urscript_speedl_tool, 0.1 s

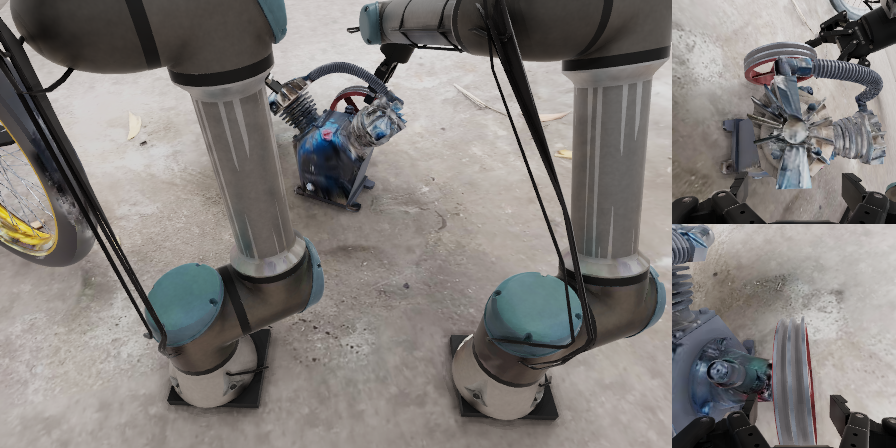R 85 571 991, -39 92 -3, 36 18 92, 71. L -155 500 857, 73 68 -7, 62 -70 -35, 87. Camera 751, -1 72 69, 100 2 0

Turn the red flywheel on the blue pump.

speedl(in_tool([0.000, 0.003, -0.138, 0.00, 0.00, 0.00]), a=5) # right
rq_move(0) # right
speedl(in_tool([0.001, -0.001, -0.140, 0.00, 0.00, 0.00]), a=5) # left
rq_move(0) # left
